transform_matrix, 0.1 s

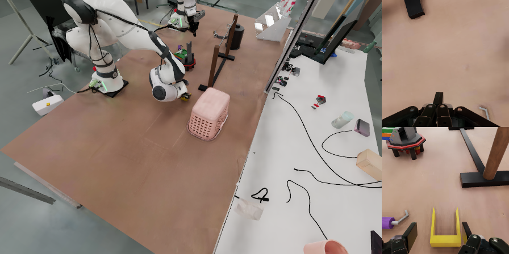R 479 -386 58, -2 77 -64, 100 2 0, 70. L 278 195 141, 22 9 -97, -21 -97 -14, 0. Camera 861 -1149 871, -22 54 -81, 89 44 6
right matrix: -0.015 1.000 -0.018 0.479 0.638 0.023 0.770 -0.386 0.770 0.000 -0.638 0.058; gripper: 0.070
left matrix: 0.952 -0.209 0.223 0.278 -0.234 -0.968 0.090 0.195 0.197 -0.138 -0.971 0.141; gripper: 0.000

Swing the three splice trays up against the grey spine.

right matrix: -0.015 1.000 -0.020 0.478 0.638 0.025 0.769 -0.385 0.770 -0.001 -0.639 0.059
left matrix: 0.917 -0.303 0.257 0.262 -0.339 -0.935 0.107 0.169 0.208 -0.185 -0.960 0.129
